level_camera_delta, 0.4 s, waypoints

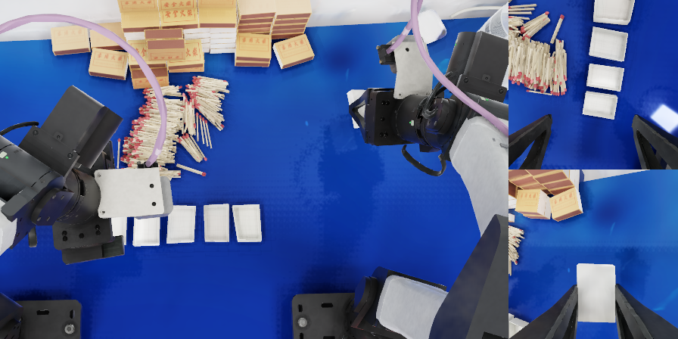R 231 784 282, -34 85 40, 94 29 18, 32. L -99 775 140, 26 96 6, 15 2 -99, 79. Camera 852, 10 97 24, 99 -10 0

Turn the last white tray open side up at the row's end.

R413412487488513575494 L537417541505484427501
